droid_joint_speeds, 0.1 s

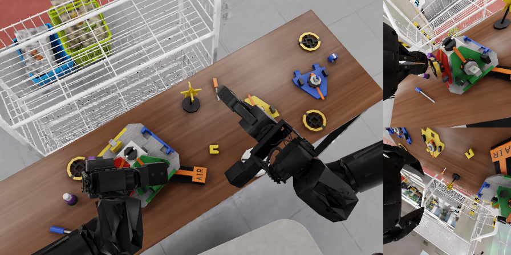R joints -44 -66 98 -138 83 69 52, 466 -238 240, 91 -3 -42, 38 50 78, 97. L joints -69 36 -102 -118 -49 67 -85, 478 135 152, 43 16 -89, -85 42 -33, 0. Camera 152 51 1089, 31 -18 -93, -51 -86 0

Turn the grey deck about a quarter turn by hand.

[0.00, 0.00, 0.00, 0.00, 0.00, 0.00, 0.00, 0.00, 0.07, 0.00, 0.04, 0.10, 0.07, -0.08, 0.12, 1.00]
